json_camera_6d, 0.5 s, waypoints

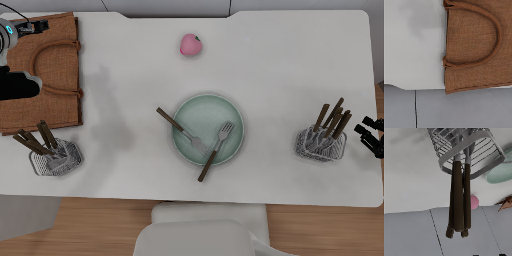R 370 -4 644, -64 -57 52, -76 55 -33, 26. L -363 -227 662, -16 -42 89, -99 10 -13, 61. Camera 889, -6 -18 -98
{"right": {"position": [0.370, -0.004, 0.644], "rotation": [0.097, 0.606, 0.789, -0.764, 0.553, -0.331], "gripper": 0.026}, "left": {"position": [-0.363, -0.227, 0.662], "rotation": [0.035, 0.900, 0.434, -0.987, 0.099, -0.126], "gripper": 0.061}}

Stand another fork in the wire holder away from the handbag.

{"right": {"position": [0.369, -0.009, 0.620], "rotation": [0.118, 0.600, 0.791, -0.767, 0.561, -0.311], "gripper": 0.027}, "left": {"position": [-0.363, -0.227, 0.663], "rotation": [0.034, 0.900, 0.434, -0.987, 0.098, -0.125], "gripper": 0.062}}
